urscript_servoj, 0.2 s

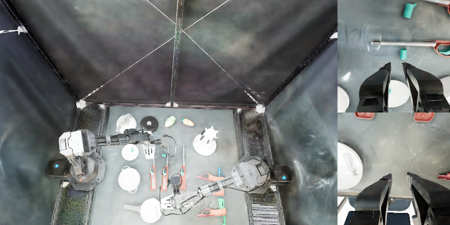R joints 20 26 -9 -1 73 103, -165 -29 93, 0 -1 -100, 14 -99 1, 21. L joints 19 8 25 0 55 10, 116 124 68, 0 -6 -100, -99 -16 1, 17. Camera -206 45 1264, 42 -2 -91, 2 -100 3
servoj([0.3494, 0.4559, -0.1508, -0.0146, 1.2808, 1.7909]) # right
rq_move(168) # right
servoj([0.3258, 0.1431, 0.4333, -0.0024, 0.9537, 0.1793]) # left
rq_move(185) # left

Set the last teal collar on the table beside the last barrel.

servoj([0.3347, 0.6674, -0.4923, -0.0132, 1.3907, 1.7432]) # right
rq_move(169) # right
servoj([0.4133, 0.0084, 0.6304, 0.0046, 0.9158, -0.2466]) # left
rq_move(183) # left
